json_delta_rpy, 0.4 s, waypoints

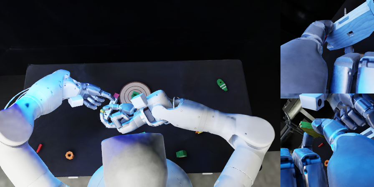R 346 136 330, 42 91 6, 90 -42 14, 10, tips -42 -85 197, -41 -103 197, -26 -75 100, -5 -78 94, 13 -85 83. L 421 110 239, -43 -90 -8, 11 3 -99, 35, tips -44 75 197, -45 119 198, -25 77 99, -4 79 94, 15 84 84. Camera 67 -8 1231, 36 0 -93, -1 -100 -1

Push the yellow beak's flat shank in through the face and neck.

{"right": {"position": {"x": 2.7, "y": -0.1, "z": -5.5}, "rotation": {"roll": 0.8, "pitch": 1.3, "yaw": 0.8}, "grip": 0.00, "thumb": {"thumb_x": -0.1, "thumb_y": 0.2, "thumb_z": 0.1}, "index": {"index_x": 0.0, "index_y": 0.1, "index_z": 0.0}}, "left": {"position": {"x": 0.0, "y": 0.1, "z": -0.1}, "grip": 0.00, "thumb": {"thumb_x": 0.0, "thumb_y": -0.4, "thumb_z": 0.2}, "index": {"index_x": 0.0, "index_y": -0.1, "index_z": 0.0}}}
